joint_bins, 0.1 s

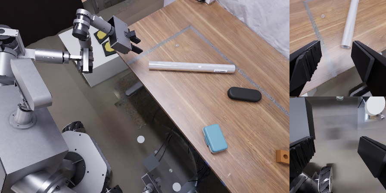R joints 119 -90 -58 -78 11 52 -9, 481 -411 -457, 23 0 -97, -3 -100 0, 72. L joints -24 92 -69 -97 -10 126 -25, 753 144 148, 59 -27 -76, -42 -91 0, 50. Base. Camera 451 -341 890, 22 31 -92, 82 -58 0

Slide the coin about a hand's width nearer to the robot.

128 128 128 128 128 128 128 254 128 128 128 128 128 128 128 170 132 127 128
